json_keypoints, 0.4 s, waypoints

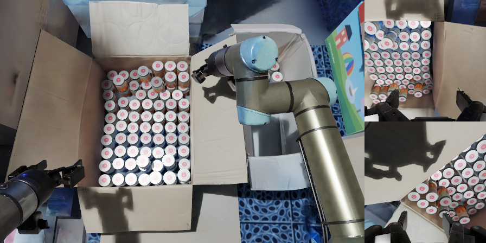R 701 2 344, 35 35 -87, -71 70 -1, 56. L 372 367 441, 48 -1 -88, -1 100 -1, 88. Camera 309 57 1073, 27 1 -96, 2 -100 -1
{"right": {"points": [658.2, -39.7, 448.5, 727.8, -24.5, 344.7, 673.3, 29.1, 344.1]}, "left": {"points": [313.5, 367.7, 545.7, 371.1, 420.9, 440.1, 372.0, 313.3, 441.2]}}

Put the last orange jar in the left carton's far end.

{"right": {"points": [536.1, -195.2, 529.9, 604.9, -164.3, 429.0, 544.1, -118.5, 430.4]}}
